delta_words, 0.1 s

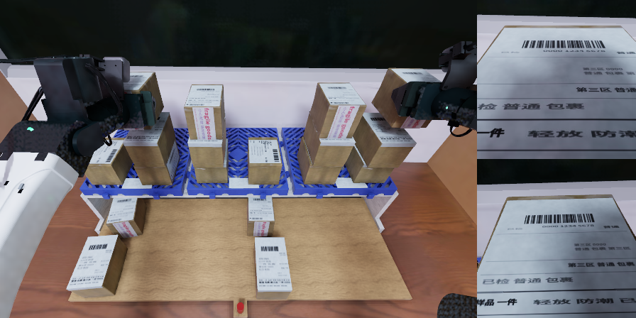R 386 245 452, 0 31 95, 100 2 0, 75. L -237 262 453, 2 31 95, 100 -1 -2, 75. Camera 713, 0 70 71, 100 0 0

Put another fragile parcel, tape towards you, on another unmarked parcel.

R left 2 down 6 away 9 tipright 1 close 41 L up 2 away 12 tipaway 4 close 41
